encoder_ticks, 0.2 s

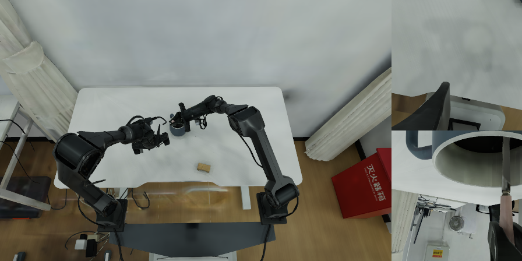R joints 26 150 -101 76 53 46, 395 84 134, -9 84 -54, -97 -20 -15, 11. L joints -33 94 -43 14 32 -62, 251 159 191, 19 -4 -98, 25 -96 8, 99. Camera -169 1 1101, 47 -3 -88, -4 -100 1
2339,3757,894,2912,2656,2569,11,1670,3120,1562,2211,2417,1343,99

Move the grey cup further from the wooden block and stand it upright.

2343,3768,890,2930,2642,2546,0,1670,3120,1562,2211,2417,1343,100
